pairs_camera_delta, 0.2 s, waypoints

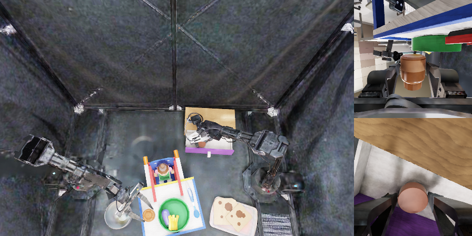R 137 140 1282, 0 45 89, 93 -33 16, 43. L -125 401 964, 80 60 -7, 58 -73 35, 51. Camera 1260, 0 -43 -90

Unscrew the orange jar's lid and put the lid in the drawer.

R: position x=+2 y=+1 z=+6 rotation rx=-0.4 ry=+0.5 rz=+0.2 grip=-43 | L: position x=-2 y=+4 z=+9 rotation rx=+0.3 ry=-1.5 rz=+0.1 grip=-40
